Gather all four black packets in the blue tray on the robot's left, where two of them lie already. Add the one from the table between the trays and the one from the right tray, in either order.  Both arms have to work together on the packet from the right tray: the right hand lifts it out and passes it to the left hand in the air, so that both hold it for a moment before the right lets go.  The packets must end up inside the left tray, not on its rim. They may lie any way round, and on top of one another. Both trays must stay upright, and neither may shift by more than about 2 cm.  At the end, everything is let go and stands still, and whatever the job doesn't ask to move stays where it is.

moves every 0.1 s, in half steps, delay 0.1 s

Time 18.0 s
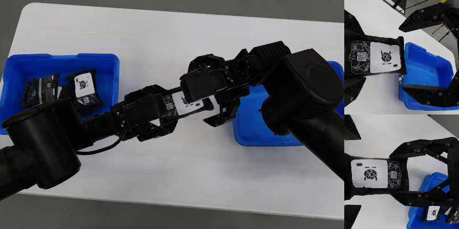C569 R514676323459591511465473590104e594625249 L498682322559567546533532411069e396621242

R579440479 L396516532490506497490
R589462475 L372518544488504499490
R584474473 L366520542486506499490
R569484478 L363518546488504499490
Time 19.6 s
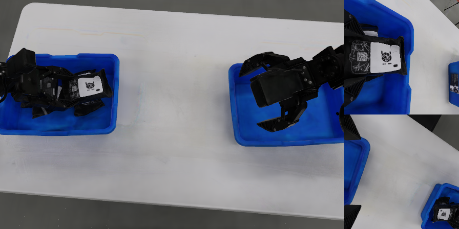C569 R540663316459590512466472590104e612617238 L435705341569570519519507402069e411620261

hold
hold
hold
hold
L500500500500500500526
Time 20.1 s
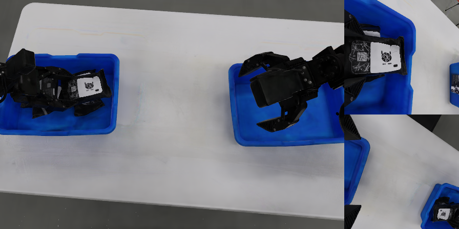C569 R540663316459590512465472590104e612617238 L434706341569570519520507402069e412620263

L500500500500500500526
L500500500500500500522
L500500500500500500509
hold
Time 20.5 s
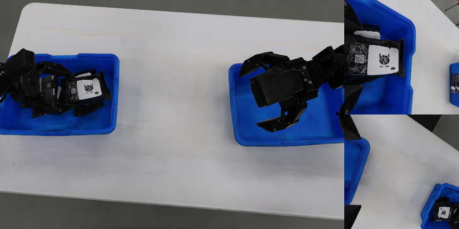C569 R540663316459590512465472590104e612617238 L434706341569570519520507402093e412620263

hold
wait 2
L494488498
L488476497
L478456493
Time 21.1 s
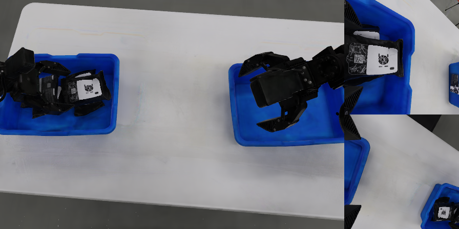C569 R540663316459590512465472590104e612617238 L434704341569570519520507402094e409619261

L477442491
L469426492
L467420490
L469430492
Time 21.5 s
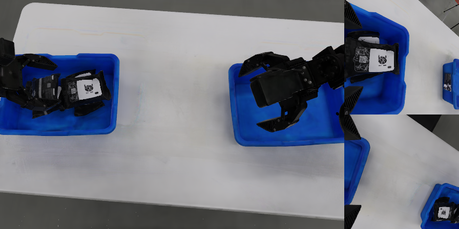C569 R540663316459590512465472590104e612617238 L428692340569570519520507402094e397615252

L477444491
L490472495
L496490498
hold
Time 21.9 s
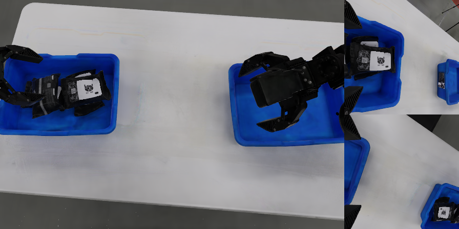C569 R540663316459590512465472590104e612617238 L424682339569570519520507402094e391610248

hold
hold
hold
hold
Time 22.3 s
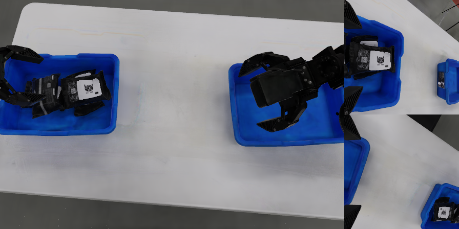C569 R540663316459590512465472590104e612617238 L424682339569570519520507402094e391610248

hold
hold
hold
hold
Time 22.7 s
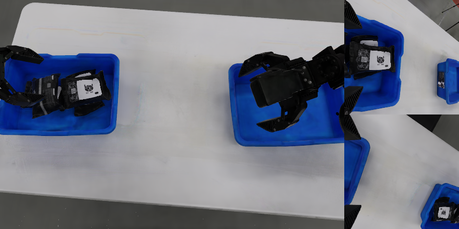C569 R540663316459590512465472590104e612617238 L424682338569570519520507402094e391610248

hold
hold
hold
hold
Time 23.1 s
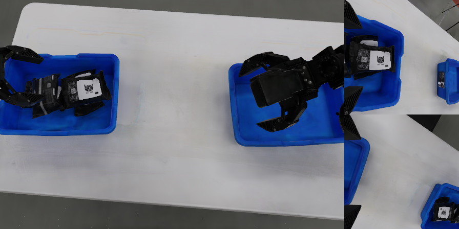C569 R540663316459590512465472590104e612617238 L424682338569570519520507402094e391610248

done
